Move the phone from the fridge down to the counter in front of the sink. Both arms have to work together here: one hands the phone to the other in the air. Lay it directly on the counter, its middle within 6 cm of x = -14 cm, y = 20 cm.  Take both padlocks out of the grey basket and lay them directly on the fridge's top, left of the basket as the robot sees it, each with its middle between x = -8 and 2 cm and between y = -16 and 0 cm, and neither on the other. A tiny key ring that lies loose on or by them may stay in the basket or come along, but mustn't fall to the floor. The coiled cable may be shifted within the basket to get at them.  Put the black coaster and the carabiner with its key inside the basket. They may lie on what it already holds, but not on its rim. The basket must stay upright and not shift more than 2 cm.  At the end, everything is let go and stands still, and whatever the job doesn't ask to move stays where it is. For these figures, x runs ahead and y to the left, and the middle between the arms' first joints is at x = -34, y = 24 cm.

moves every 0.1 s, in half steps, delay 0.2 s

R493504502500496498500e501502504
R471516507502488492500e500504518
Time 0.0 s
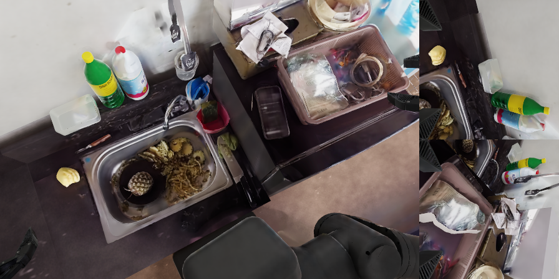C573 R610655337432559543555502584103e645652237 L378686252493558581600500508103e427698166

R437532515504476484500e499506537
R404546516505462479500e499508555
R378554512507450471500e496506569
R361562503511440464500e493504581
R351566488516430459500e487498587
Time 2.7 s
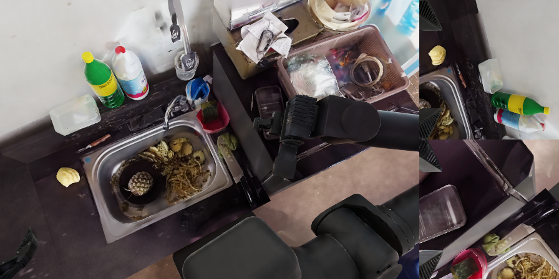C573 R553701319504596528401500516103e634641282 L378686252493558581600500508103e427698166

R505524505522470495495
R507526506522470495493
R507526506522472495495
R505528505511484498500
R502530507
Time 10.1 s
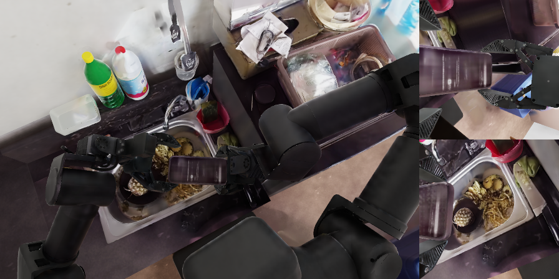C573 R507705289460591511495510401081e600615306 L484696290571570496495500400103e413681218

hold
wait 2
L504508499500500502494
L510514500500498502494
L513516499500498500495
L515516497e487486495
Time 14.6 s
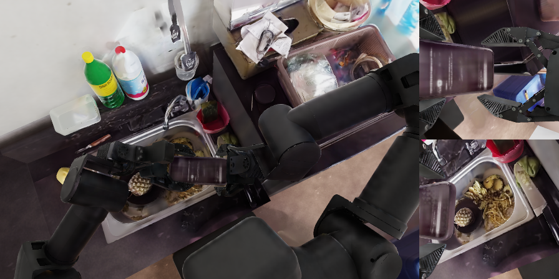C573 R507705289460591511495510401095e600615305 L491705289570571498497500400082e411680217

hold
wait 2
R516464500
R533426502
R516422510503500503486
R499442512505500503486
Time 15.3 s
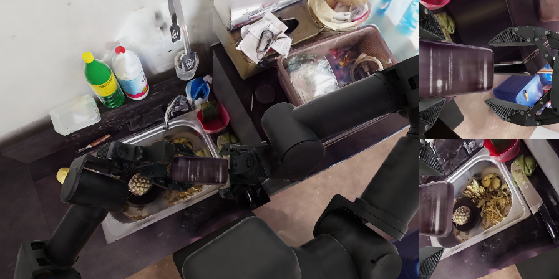C573 R511699288462592510495508400096e602614304 L491705289570571498497501400082e411680217

R497470505503500503488
R497488503502500500494
hold
hold
hold
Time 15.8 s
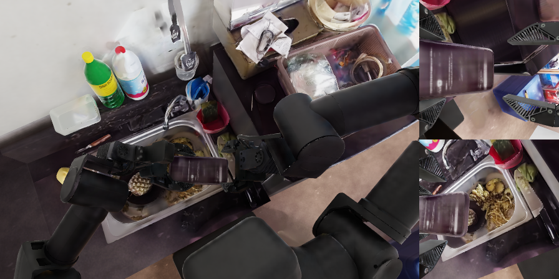C573 R511692289460591511495510401082e606610300 L491705289570571498497501400082e411680216

hold
L501512502e501506496
L504544507500492498490e506520483
L510590511499482496490e513542462
L512634501495476495490e521558439
L518666486495470495490e529566423
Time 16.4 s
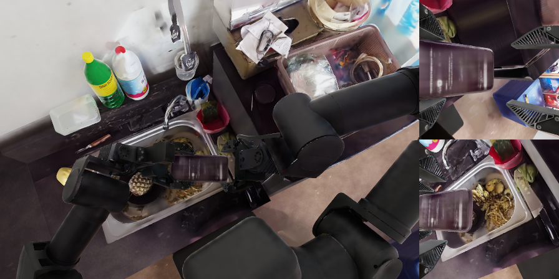C573 R511692289461591511495510401082e605610300 L492715293571570506505504400082e414685210

L523688464493468494490e535568406
L530698435491470496490e540562394
L536696412490470498490e543552391
L541678391490472500490e543538389
L541654380490478500490e540526396
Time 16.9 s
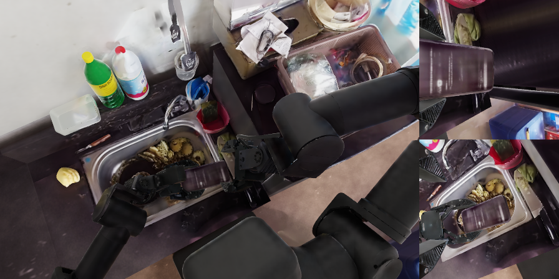C573 R511692289461591511495510401082e605610300 L497757285567569527533504406082e421697191

L542624385492482500490e536514412
L534592401492486500490e527506430
L526554428494494501490e517502455
L511526464e509500480
L505508487
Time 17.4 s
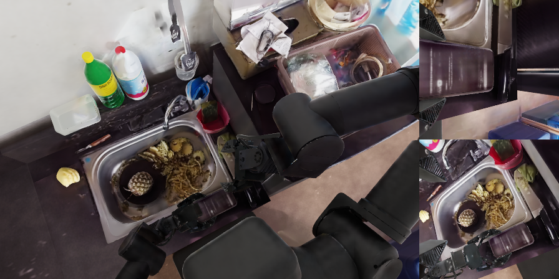C573 R511692289461591511495510401082e605610300 L504780266563571532545501411082e427701175

L501504494
L501504494
L501504494
L501502494
L501502496
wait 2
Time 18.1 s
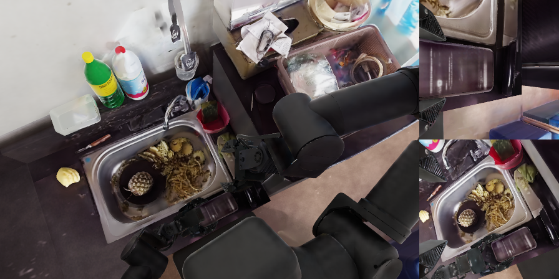C573 R511692289461591511495510401082e605610300 L505780264563571532545500411082e428701173

L500508498
L500516500
L502514500498500500517
L504504501500500498517
L503498503500500498514
L498502500498498500506
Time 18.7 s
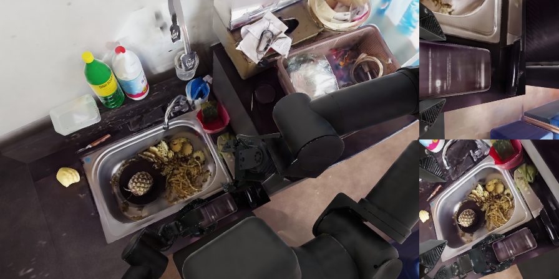C573 R511692289461591511495510401082e605610300 L505782264564570532545500410094e429702173

hold
hold
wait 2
L485460492
L469420484
L457400481501502502505
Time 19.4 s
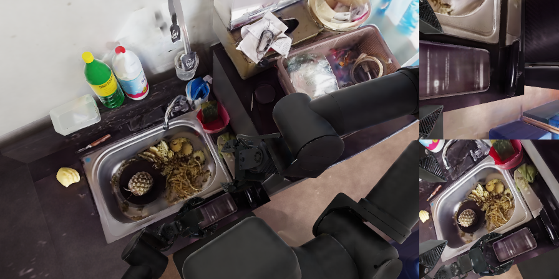C573 R511692289461591511495510401082e605610300 L503777263564570532546499411098e426699171

L456404477501502502505
L473442485
L487484493
L499502496
hold
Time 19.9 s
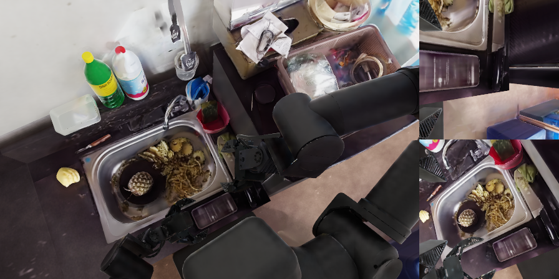C573 R511692289461591511495510401082e606610300 L497763261563570532545500411103e419692167

hold
R495498503500502502500e502502499
R486494507499508506500e502504500
R472490514497514512500e504506501
R460486521494522515500e503508503
R451482531493530519500e501510504
R448478545491538520500e501512504
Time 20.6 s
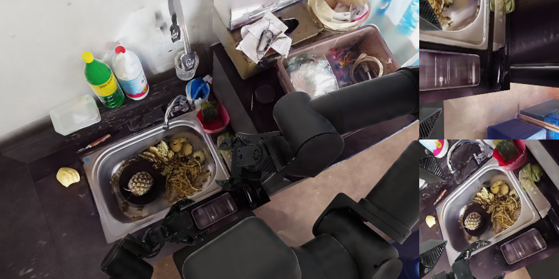C573 R504689293454588515482508402082e606611301 L497763260563571532545500411103e419692167

R451478558490546522500e503514505
R457478576490552522500e503514505
R471482588489558520500e503516505
R483484603488564518500e502516507
R502494612486570515500e502518507
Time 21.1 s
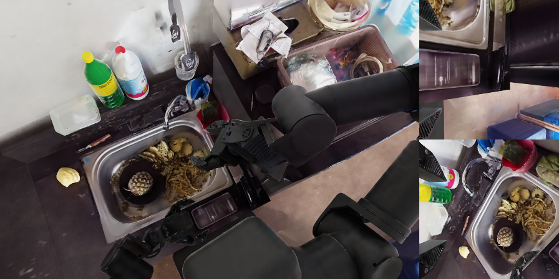C573 R493682311448580532441494420082e606614302 L497763260563571532545500411103e419692167

R525504619487574511500e503518505
R548516617484576506500e505518505
R568526609483578504500e505518503
R585534599481578502500e505520503
R600544582480576497500e505520503
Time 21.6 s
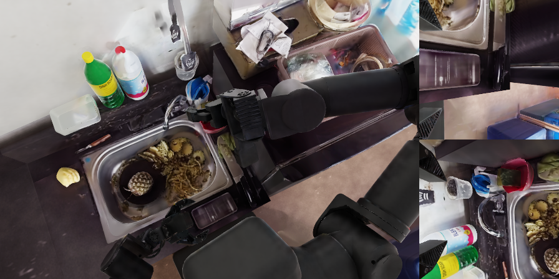C573 R503683340471581550405481476082e607618303 L497763260563571532545500411103e419692167

R610548566479574495500e503518503
R613550544479572493500e503516503
R608548528480566491500e503516503
R600548512480560491500e501514502
R592542502480554491500e503512503
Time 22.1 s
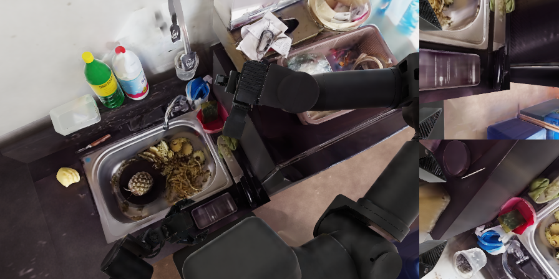C573 R530694353506590542409488540082e608621304 L497763260563571532545500411103e419692167

R580536493482546491500e504512501
R562528490487538495500e504510501
R546524489491528496500e504508501
R529516491493516496500e502504500
R514510495496506499500e502502500
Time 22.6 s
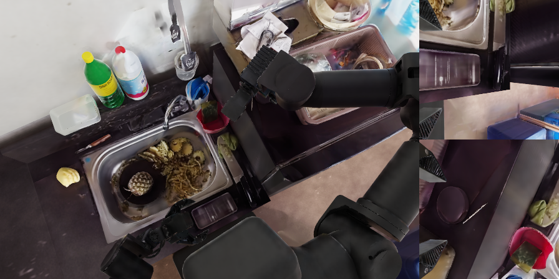C573 R545700351523594526427499568082e608623304 L497763260563571532545500411103e419692167

R506504499
R504502501
hold
R502504499
R502504499
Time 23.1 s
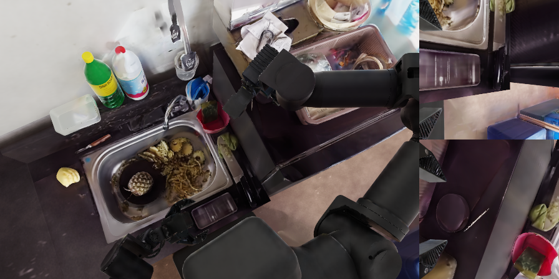C573 R546701351524594525428500569082e608624304 L497763260563571532545500411103e419692167

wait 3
R501512504500492500500
R502522511500484500500
R505528512499482498500
R504518507500490498500
R504520507
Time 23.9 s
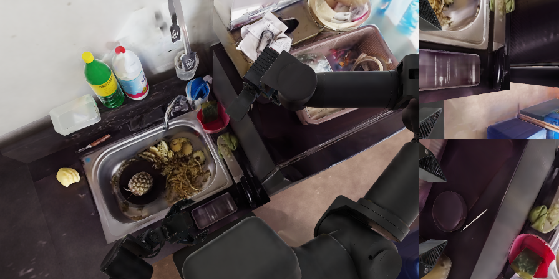C573 R546704352521594527422500563082e609625303 L497763260563571532545500411103e419692167

R504524507
R508530508
R507522506
R505516503
R501506502500500500472
